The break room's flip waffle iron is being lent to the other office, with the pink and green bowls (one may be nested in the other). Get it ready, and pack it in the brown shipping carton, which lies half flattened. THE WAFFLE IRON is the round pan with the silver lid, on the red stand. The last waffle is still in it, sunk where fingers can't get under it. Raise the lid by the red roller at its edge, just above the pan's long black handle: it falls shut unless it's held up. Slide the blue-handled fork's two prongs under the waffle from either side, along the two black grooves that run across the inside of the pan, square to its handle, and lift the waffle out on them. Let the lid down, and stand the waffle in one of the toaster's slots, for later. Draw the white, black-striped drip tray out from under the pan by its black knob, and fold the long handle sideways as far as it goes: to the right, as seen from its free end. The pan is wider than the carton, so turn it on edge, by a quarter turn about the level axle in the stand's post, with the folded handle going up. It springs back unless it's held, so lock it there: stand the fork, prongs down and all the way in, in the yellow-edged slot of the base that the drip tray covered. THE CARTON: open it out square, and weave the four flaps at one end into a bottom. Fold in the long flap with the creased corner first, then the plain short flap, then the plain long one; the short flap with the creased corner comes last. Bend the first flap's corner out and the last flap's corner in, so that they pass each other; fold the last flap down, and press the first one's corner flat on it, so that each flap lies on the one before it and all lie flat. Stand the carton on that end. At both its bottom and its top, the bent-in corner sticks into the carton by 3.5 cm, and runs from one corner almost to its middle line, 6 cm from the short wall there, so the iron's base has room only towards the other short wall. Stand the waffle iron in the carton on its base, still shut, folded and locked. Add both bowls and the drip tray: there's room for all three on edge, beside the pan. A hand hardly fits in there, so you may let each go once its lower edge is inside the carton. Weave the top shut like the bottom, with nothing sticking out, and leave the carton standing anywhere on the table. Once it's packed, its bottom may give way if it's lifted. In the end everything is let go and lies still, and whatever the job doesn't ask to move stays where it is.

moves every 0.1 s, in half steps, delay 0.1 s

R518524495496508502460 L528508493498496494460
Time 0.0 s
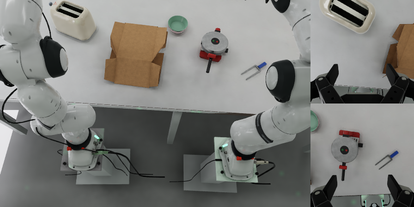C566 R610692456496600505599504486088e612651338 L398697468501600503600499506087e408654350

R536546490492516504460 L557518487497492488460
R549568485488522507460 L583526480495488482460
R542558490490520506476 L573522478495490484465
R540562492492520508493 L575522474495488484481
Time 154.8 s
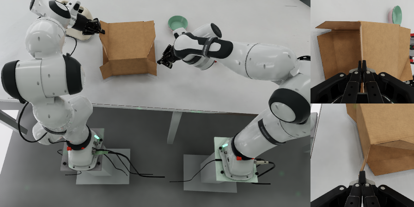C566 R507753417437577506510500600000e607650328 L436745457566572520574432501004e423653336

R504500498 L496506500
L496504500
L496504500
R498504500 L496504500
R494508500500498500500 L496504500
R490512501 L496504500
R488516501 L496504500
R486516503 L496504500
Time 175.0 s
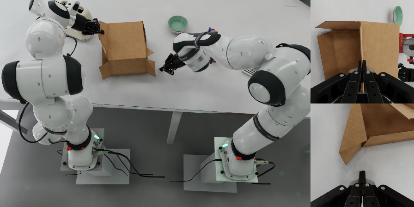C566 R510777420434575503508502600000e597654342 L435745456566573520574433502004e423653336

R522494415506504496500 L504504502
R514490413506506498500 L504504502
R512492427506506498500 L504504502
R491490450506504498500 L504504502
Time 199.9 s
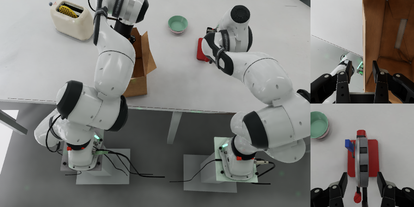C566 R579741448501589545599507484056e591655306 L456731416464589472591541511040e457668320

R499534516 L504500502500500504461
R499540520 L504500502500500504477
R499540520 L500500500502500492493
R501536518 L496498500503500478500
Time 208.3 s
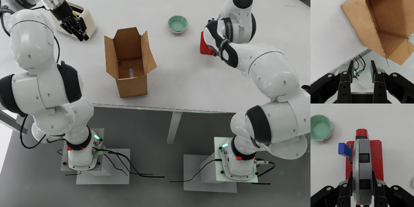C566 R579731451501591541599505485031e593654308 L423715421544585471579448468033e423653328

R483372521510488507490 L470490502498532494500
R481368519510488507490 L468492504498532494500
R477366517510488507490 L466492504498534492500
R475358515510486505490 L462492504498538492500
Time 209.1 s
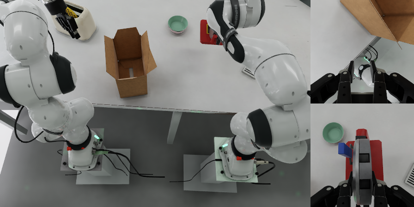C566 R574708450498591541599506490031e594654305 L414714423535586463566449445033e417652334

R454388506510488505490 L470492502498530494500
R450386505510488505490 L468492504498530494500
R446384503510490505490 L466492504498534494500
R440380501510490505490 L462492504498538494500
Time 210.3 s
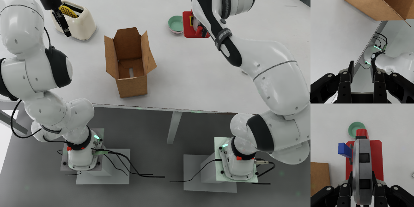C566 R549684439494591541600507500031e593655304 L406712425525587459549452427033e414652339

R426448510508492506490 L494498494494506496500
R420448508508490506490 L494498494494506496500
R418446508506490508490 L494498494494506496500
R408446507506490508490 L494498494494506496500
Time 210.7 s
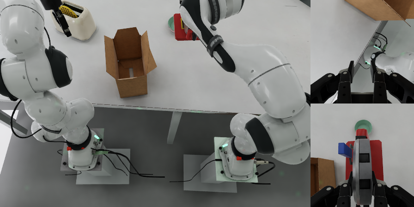C566 R539684435494591542600505502031e592655303 L406712425525587459549452427033e414652339

R423446512506492508490 L494498494494506496500
R419446512506492510490 L496500496494506496500
R414444510506490510490 L498500500496504496500
R406444507506490510490
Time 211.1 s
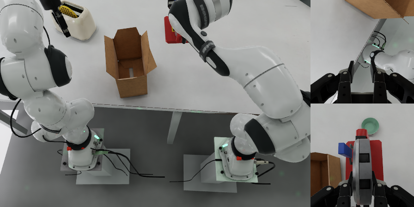C566 R527684431494591542600505503031e591655304 L405712424525586456547450427033e413652340

R421444512506490510490
R416444510504490510490
R414442510504490510490
R406442507504490510490
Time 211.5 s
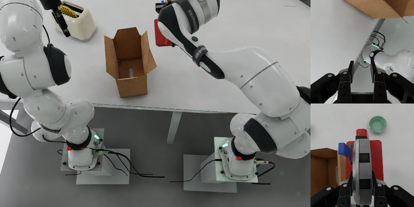C566 R516685427494590542600504506031e591654307 L405712424526586455546449428033e412652341

R421440514505492512490
R419442514505492512490
R419442514505492512490
R410442511505490512490
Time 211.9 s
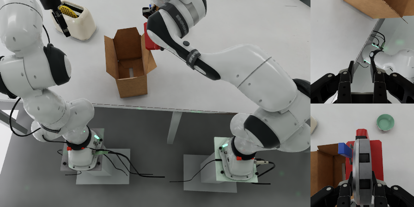C566 R504685423494590542600504507031e590654312 L405712424526586455546449427033e412652341

R423440514503490514490
R419440512503490514490
R423442514501492514490
R437436519501492516490
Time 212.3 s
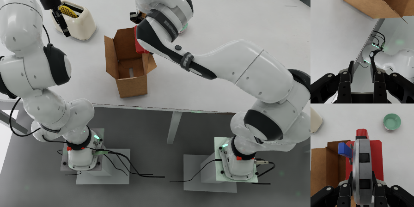C566 R493687419495590544600501509031e589653319 L405712424526586455546449427033e412652341

R439426515499492520490
R453422522497492522490
R463422526501494518490
R457430518505494514490
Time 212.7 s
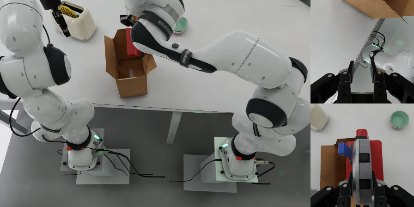C566 R485688417492591541599504510031e589654327 L405712424526586455546449427033e412652341

R449432513508492510490
R444430509510492507490
R446426511512492507490
R453422514512492509490
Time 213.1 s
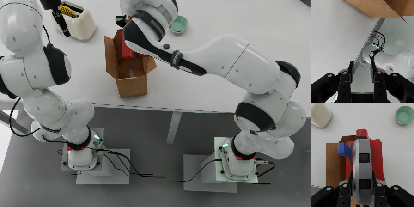C566 R480690415491592538599505510031e582656325 L405712424526586455546449427033e412652341

R459416516513492511490
R465412516511490513490
R469408516509490514490
R469406516507490514490
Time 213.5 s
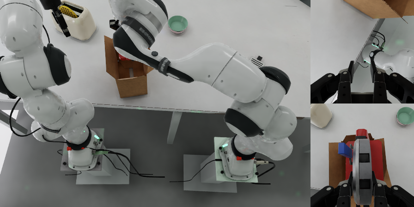C566 R475692414494591541599503510031e576658322 L405712424526586455546449427033e412652341

R469406516507490516490
R471406519509490516490
R475406519509490516490
R479406519509488514490
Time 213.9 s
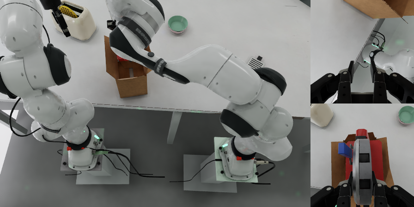C566 R473692413494591540600503509031e574660322 L405712424526586455546449427033e412652341

R483404519509488516490
R485404521509488516490
R485404521509490516490
R485404521509490516490
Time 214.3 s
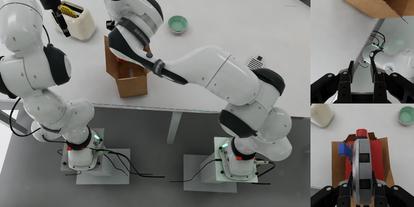C566 R473692413494591540599502510031e573660322 L405712424526586455546449427033e412652341

R485404521509490516490
R485404521509490516490
R485404521509490516490
R487408517509490516490
R487424511507492512490
R488446501504494510490
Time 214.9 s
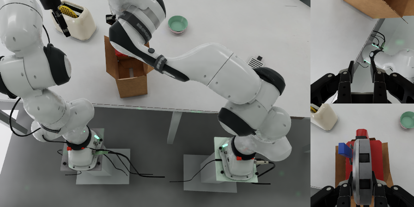C566 R473686416490590542599505512031e573660323 L405712424526586455546449427033e412652341

R488464495502496508490
R488472493502496506490
R490472493502496506490
R490472495502496506490
R490472495502498506490
R490472495502498506490
R490472495502498506490
R488472495502498506490
R488470495504498506490
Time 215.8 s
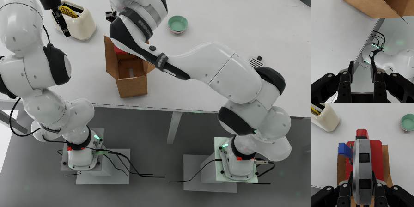C566 R472684416489590542599506513031e573660323 L405712424526586455546448427033e412652341

R490472497504498506490
R492476498
R494480498
R494480498
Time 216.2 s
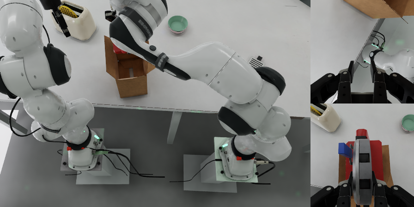C566 R472683416488590542599507514031e573660323 L405712424526586455546448427033e412652341

R494480498
R494480498
R494480498
R494480498
R494482498
R494486498
R496492498
R496496500
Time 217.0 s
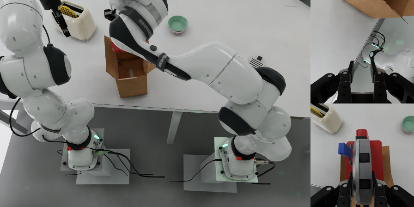C566 R471680416487589543599508514031e573660323 L405712424526586455546448427033e412652341

hold
hold
hold
hold
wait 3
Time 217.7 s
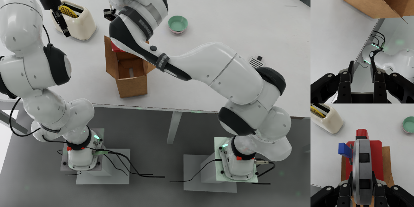C566 R471680416486589543599508514031e573660323 L405712424526586455546448427033e412652341

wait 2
R504510500
R506516498498500500490
R508520494
R511524489496502498490
R511530487
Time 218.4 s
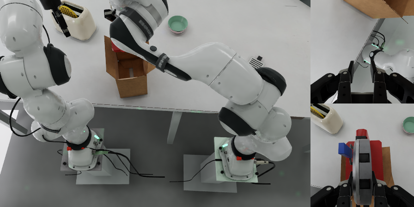C566 R471681416486589544599508514031e573660322 L405712424526586455546448427033e412652341

R511534487
R509544490
R509550490
R507556490
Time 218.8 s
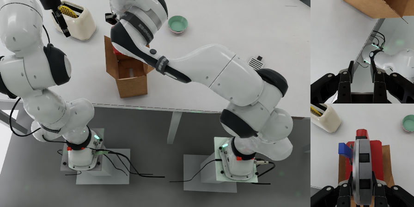C566 R472685416487589544599508513031e574659321 L405712424526586455546448427033e412652341

R507560490
R507560490
R507560490
R507562490
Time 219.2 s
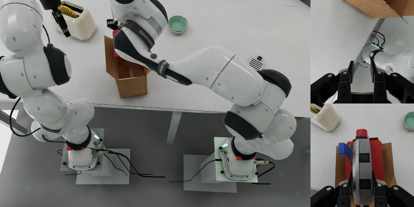C566 R472693416487589544599508513031e576658320 L405712424526586455546448427033e412652341

R505564490
R506568492
R506572492
R506574492
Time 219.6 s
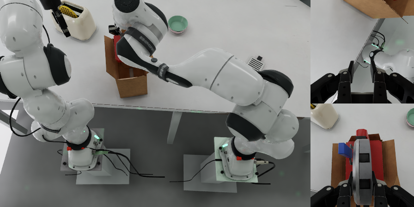C566 R472701416487589543599508513031e577658319 L405712424526586455546448427033e412652341

R506574492
R506572492
R504572492
R504572492
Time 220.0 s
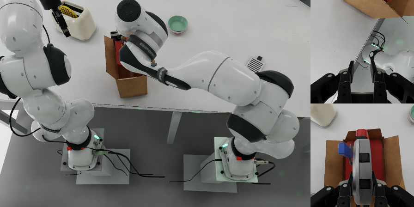C566 R472711417486589543599508514031e577658318 L405712424526586455546448427033e412652341

R501574490
R499574488
R497576488
R495574488
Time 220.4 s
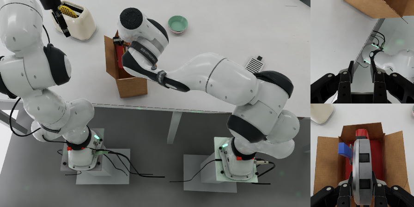C566 R473720417486589543599508514031e577658318 L405712424526586455546448427033e412652341

R496574490
R496574492
R498574496
R498574496
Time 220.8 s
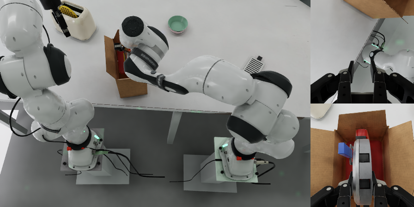C566 R473728417485590542598509515031e577658318 L405712424526586455546448427033e412652341

R498574498
R496576498
R496576498
R496568498
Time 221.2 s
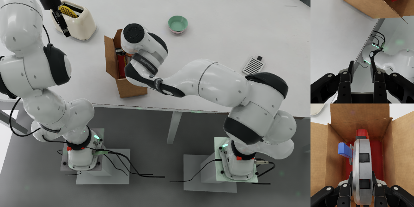C566 R473737417485590542599510514031e574660317 L405712424526586455546448427033e412652341

R498562498
R498550496
R498542496
R496538496
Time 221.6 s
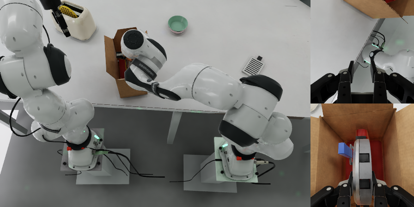C566 R473743417486589543599509513031e571661316 L405712424526586455546449427033e412652341

R496536496
R498536496
R498536496
R498536494
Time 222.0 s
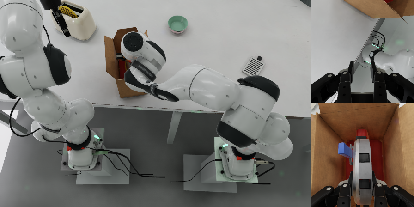C566 R472746417486589543599509513031e570662316 L405712424526586455546449427033e412652341

R498538494
R498538494
R498538494
R500538496
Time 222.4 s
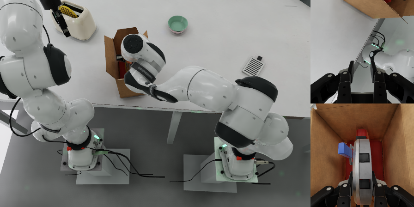C566 R472749417486589543599509513031e569663315 L405712424526586455546448427033e412652341

R500536496
R500532496
R500526494
R500522494
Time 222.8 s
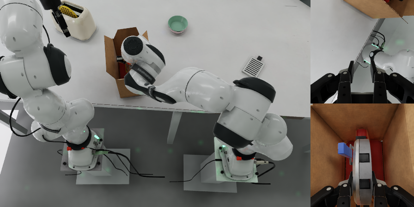C566 R472751418486589543599509513031e568664315 L405712424526586455546448427033e412652341

R500522492
R500522492
R500522492
R500522492
R502522492
R502522492
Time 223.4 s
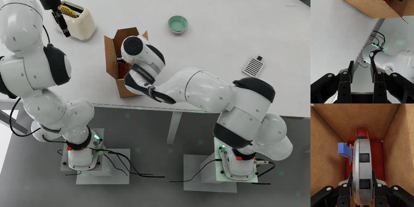C566 R472751418486589543599509514031e567664315 L405712424526586455546448427033e412652341

R504520494
R504520494
R504520494
R502510498498500498515
R502498502500500500515
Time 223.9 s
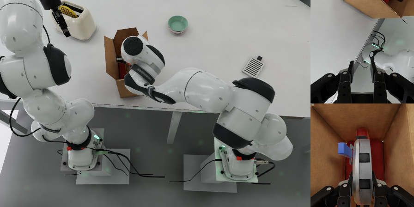C566 R471751417486589543599509514031e567664315 L405712424526586455546449427033e412652341

R502498502500500500515
R506504500498502498508
R519494483496502494500
R525480471496502494500
